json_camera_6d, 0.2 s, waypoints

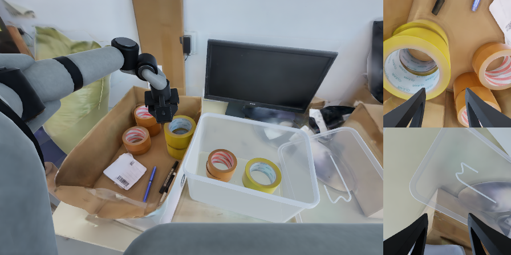R 451 91 379, 0 70 72, -46 -64 62, 44. L -92 -35 642, 0 69 73, -98 12 -12, 44. Base. Camera 620, 0 -70 -72
{"right": {"position": [0.451, 0.091, 0.379], "rotation": [-0.888, 0.330, -0.320, -0.460, -0.638, 0.618], "gripper": 0.044}, "left": {"position": [-0.092, -0.035, 0.642], "rotation": [0.173, 0.716, -0.676, -0.985, 0.124, -0.121], "gripper": 0.044}, "base": [0.000, 0.000, 0.000]}

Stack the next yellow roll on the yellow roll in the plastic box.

{"right": {"position": [0.451, 0.091, 0.379], "rotation": [-0.889, 0.329, -0.320, -0.459, -0.637, 0.620], "gripper": 0.045}, "left": {"position": [-0.095, -0.024, 0.670], "rotation": [0.178, 0.719, -0.672, -0.984, 0.126, -0.127], "gripper": 0.045}, "base": [0.000, 0.000, 0.000]}
